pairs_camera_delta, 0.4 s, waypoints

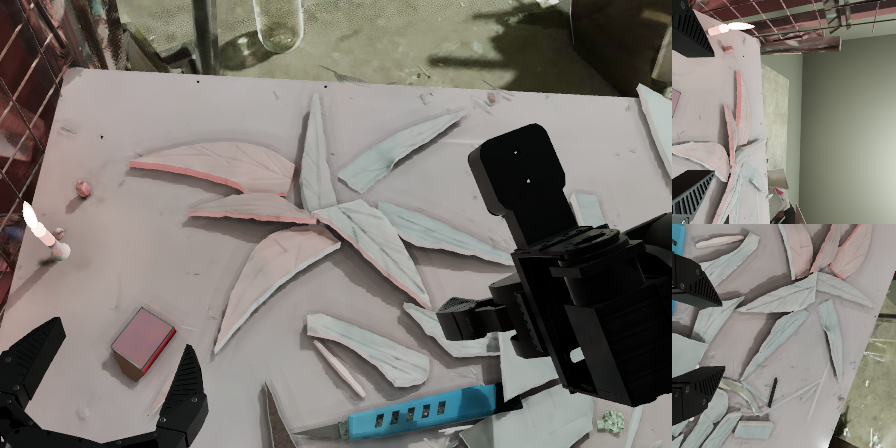R 140 64 736, -13 7 99, 92 -37 14, 65. L -170 84 698, 21 -71 67, 98 18 -11, 108. Camera 777, 0 -43 -90

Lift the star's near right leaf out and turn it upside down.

R: position x=-59 y=-20 z=+24 rotation rx=-9.7 ry=+0.6 rz=-7.8 grip=-17
